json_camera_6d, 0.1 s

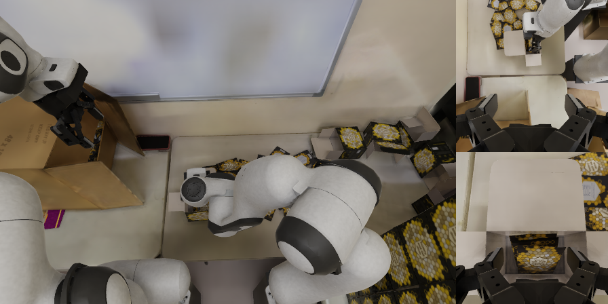R -107 178 1048, -4 23 97, 100 -8 6, 80. L -339 -55 675, 29 53 80, 2 83 -55, 85. Camera 1097, 1 -55 -84
{"right": {"position": [-0.107, 0.178, 1.048], "rotation": [-0.089, -0.970, 0.225, 0.995, -0.078, 0.060], "gripper": 0.080}, "left": {"position": [-0.339, -0.055, 0.675], "rotation": [0.957, -0.173, -0.234, 0.015, 0.832, -0.554], "gripper": 0.085}}

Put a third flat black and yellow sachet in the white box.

{"right": {"position": [-0.105, 0.160, 1.017], "rotation": [-0.091, -0.969, 0.228, 0.995, -0.079, 0.058], "gripper": 0.080}, "left": {"position": [-0.339, -0.054, 0.675], "rotation": [0.957, -0.172, -0.234, 0.014, 0.832, -0.554], "gripper": 0.085}}
